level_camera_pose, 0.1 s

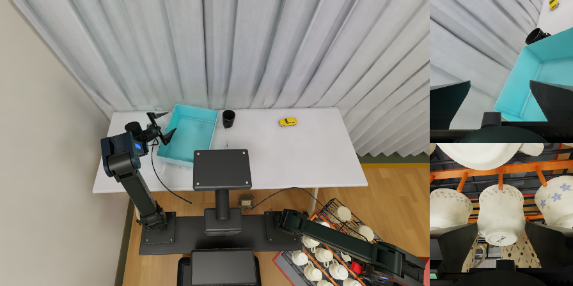R 683 1113 -37, 39 88 28, -58 0 82, 65. L -210 788 533, 71 16 69, 34 78 -53, 84. Camera 993, 0 88 47, 100 0 0
R671778241539588528442500582065 L448697383571516569534578447084

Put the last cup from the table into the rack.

R671779241540587529442499581024
